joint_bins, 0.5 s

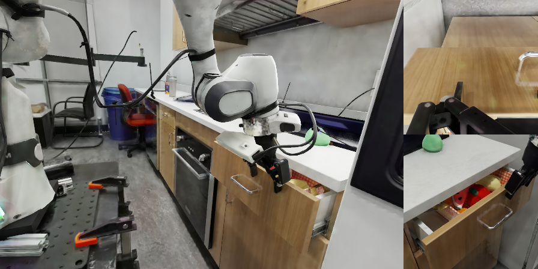R joints -20 30 11 -132 -3 177 -14, 582 -79 -64, 28 3 -96, -9 100 1, 88. Camera 214 -469 213, 37 89 -28, 93 -37 6

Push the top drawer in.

132 146 128 154 127 135 128 255
